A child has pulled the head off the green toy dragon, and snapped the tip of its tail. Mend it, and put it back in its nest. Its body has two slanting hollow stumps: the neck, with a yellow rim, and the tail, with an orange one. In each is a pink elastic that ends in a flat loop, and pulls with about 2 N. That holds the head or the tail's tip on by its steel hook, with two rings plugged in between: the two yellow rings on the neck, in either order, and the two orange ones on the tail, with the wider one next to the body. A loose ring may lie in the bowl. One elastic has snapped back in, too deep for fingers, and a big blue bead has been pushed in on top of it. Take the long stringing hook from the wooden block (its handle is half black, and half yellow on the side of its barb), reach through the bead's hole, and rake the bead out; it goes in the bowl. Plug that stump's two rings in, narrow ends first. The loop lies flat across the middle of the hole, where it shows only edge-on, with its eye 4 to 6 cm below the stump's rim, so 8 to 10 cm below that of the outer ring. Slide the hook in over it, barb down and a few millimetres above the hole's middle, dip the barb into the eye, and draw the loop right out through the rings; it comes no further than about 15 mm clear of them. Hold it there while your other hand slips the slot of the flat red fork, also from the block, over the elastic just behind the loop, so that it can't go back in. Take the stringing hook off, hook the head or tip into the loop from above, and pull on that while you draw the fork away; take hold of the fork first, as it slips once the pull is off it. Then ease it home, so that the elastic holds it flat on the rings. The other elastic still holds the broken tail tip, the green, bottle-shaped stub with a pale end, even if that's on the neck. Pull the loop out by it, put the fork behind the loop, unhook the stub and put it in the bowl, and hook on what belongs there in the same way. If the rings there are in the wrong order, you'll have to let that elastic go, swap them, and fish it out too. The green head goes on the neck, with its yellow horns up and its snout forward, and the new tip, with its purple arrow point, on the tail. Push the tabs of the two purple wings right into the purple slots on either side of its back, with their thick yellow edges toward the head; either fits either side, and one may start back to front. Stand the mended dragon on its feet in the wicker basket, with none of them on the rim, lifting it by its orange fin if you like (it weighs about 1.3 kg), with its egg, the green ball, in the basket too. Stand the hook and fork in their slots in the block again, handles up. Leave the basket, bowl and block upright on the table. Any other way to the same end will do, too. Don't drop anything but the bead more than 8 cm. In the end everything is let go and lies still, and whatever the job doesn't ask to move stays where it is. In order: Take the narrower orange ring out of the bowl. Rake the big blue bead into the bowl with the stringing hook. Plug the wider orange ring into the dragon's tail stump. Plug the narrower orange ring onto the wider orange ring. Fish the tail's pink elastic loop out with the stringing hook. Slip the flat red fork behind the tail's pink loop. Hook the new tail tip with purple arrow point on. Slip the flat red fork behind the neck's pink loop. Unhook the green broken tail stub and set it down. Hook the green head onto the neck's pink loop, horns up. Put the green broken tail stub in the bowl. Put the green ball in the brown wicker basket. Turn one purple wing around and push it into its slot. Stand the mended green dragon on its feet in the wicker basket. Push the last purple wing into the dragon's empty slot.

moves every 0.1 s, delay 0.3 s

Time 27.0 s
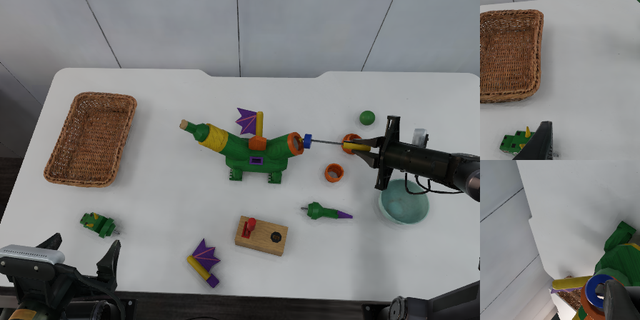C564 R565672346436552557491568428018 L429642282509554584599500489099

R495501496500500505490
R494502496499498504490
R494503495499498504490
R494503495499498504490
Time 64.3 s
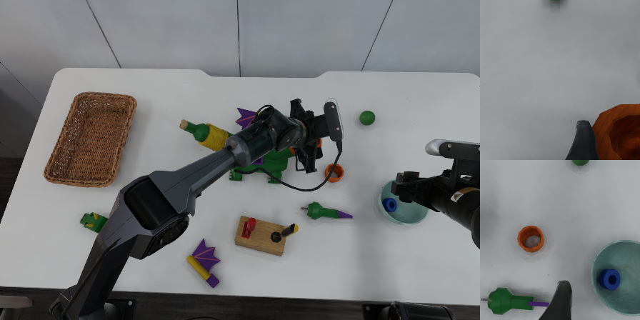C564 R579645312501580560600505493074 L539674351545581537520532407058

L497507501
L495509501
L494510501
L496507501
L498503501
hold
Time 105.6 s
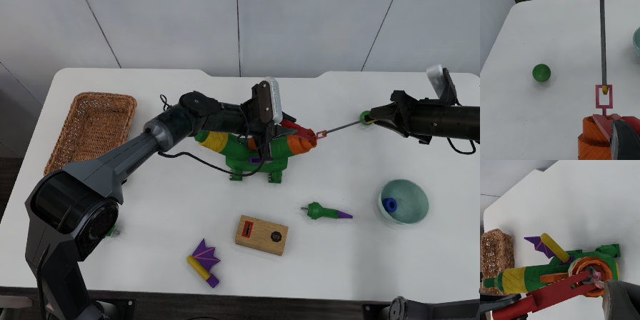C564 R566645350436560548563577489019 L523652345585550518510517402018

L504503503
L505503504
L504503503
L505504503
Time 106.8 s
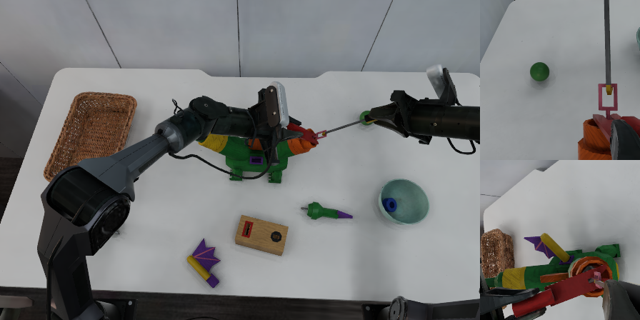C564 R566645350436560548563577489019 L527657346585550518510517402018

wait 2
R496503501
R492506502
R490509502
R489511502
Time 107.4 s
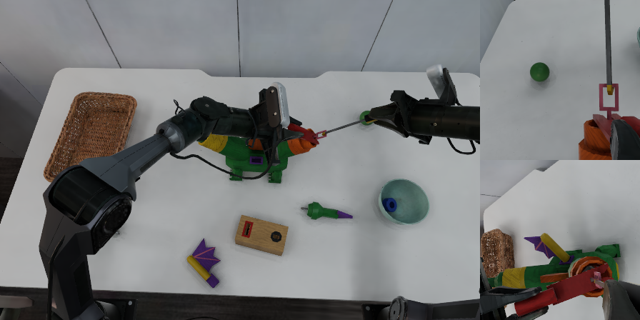C564 R566645350436560548563577489019 L527657347585550518510518402018

R492509501
R493508498
R491502499
R489498499
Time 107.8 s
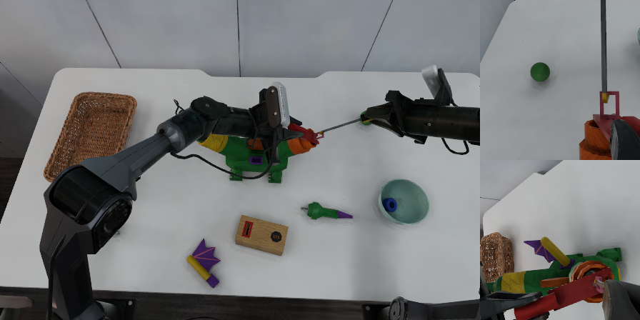C564 R564646351437559550563577489019 L527657347585550518510518402018

R487495499
R486492499
R493493496498498500490
R501494494497497500490
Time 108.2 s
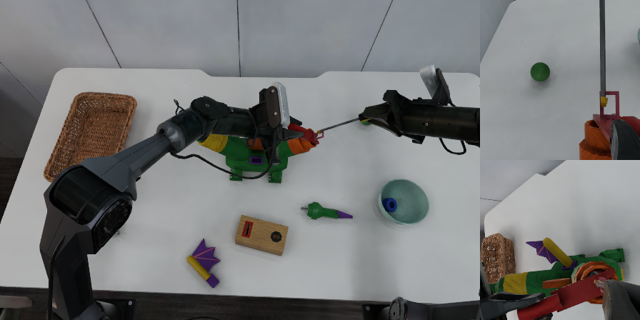C564 R563644351437559551563577489019 L527657347585550518510518402018

R505494492497496500490
R507494491496496500490
R502499491496496501490
R497503491496496501490
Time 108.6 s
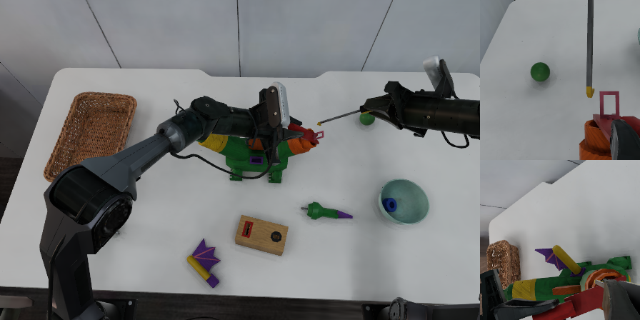C564 R563640353438558553563577489019 L527657347585550518510518402018

R494507492496496501490
R493507493496496501490
R493507493496496501490
R494507493496497501490
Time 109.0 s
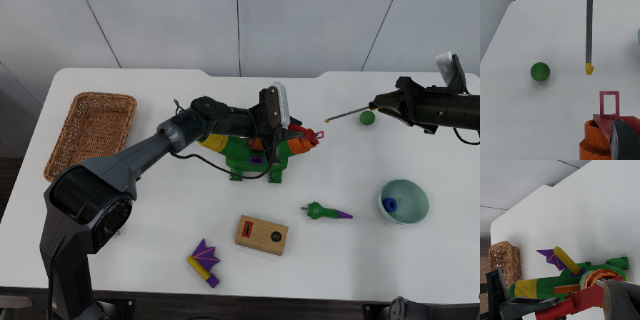C564 R566637352438558553563577490019 L527657347585550518510518402018

R495507494497497500490
R496506496497498500490
R497505497
R498504499
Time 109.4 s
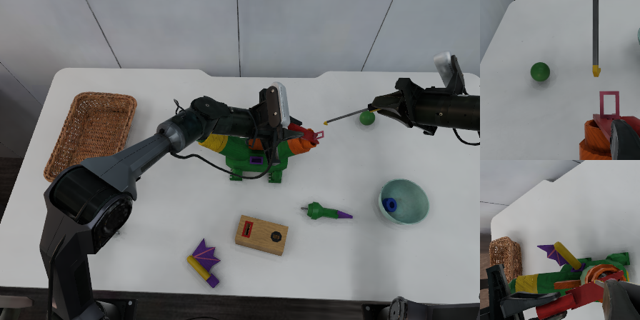C564 R565638351437558551563577490019 L527657347585550518510518402018

R499503500
R499503500
R499502500
hold
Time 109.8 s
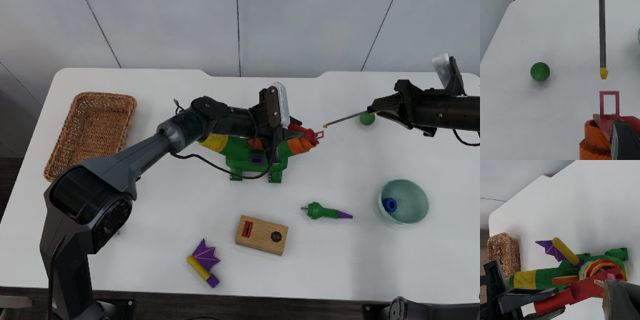C564 R565638350436559549563577489019 L527657347585550518510518402018

hold
hold
hold
R497475489505501491490
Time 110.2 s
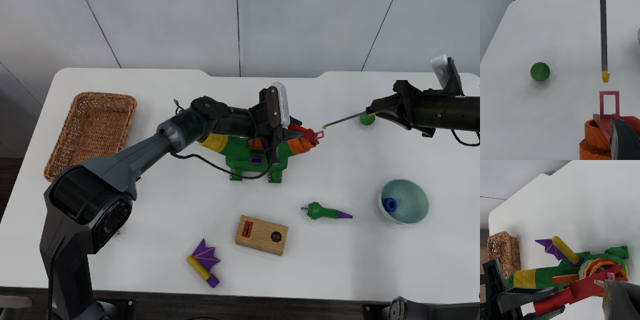C564 R565639350436560549563577489019 L527657347585550518510518402018

R493449477510503483490
R492448459506510479490
R493458448500517479490
R493504449487520483490
R492543456477520488490
R488567462473516488490
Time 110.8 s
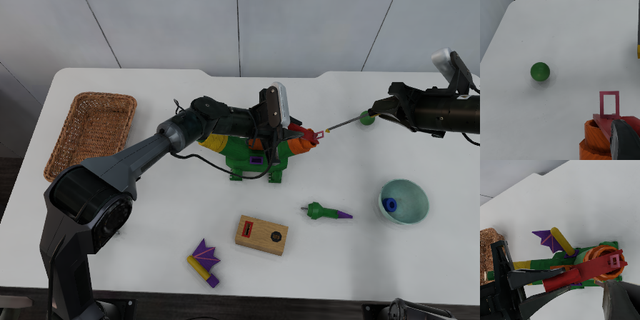C564 R560626338452569553577563487019 L527657347585550518510518402018

R484571465473512487490
R478565464480505482490
R473562463484499478490
R465545465495491476490
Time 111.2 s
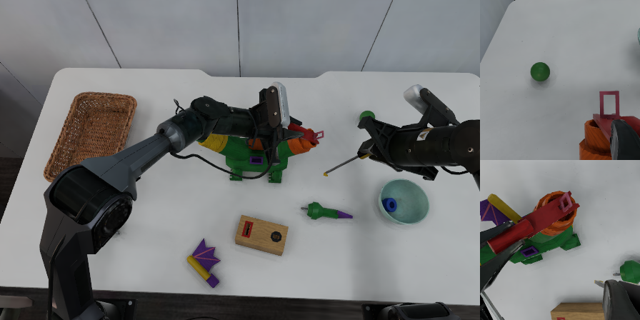C564 R554644323472590535581542458019 L527657347585550518510518402018

R458530470504485477490
R447507475516478484490
R439491477522474490490
R441485479523475497490
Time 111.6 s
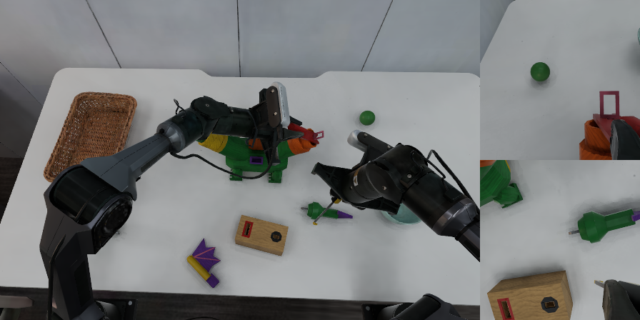C564 R540662309494598521592513463019 L527657347585550518510518402018

R445485481521477502490
R466496491513487503490
R483507499507494503490
R495515503503499501490
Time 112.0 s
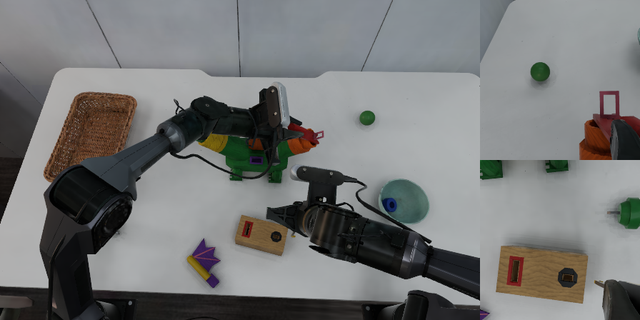C564 R523660299494592538599509492019 L527657347585550518510518402018

R498517503
R497510504
R497504504
R497500503
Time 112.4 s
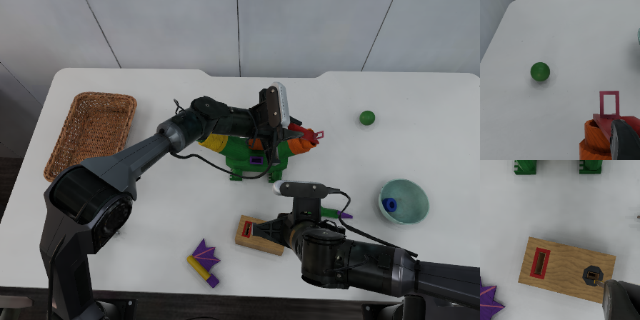C564 R517663297490589544599511500019 L527657347585550518510518402018

R498499503
R498499503
R498499503
R499499502
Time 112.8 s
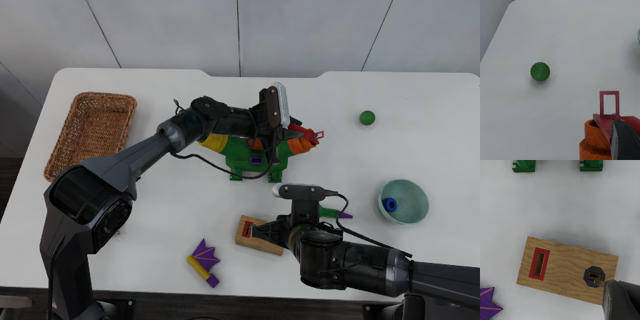C564 R517665297490589544599512500019 L527657347585550518510518402018

R499500502
hold
hold
hold
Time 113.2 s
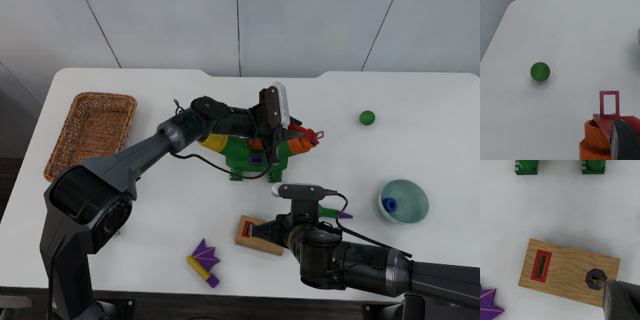C564 R517664297489588545599512501019 L527657347585550518510518402018

hold
R500504501
R499507501501500501490
R499506501
R499503500
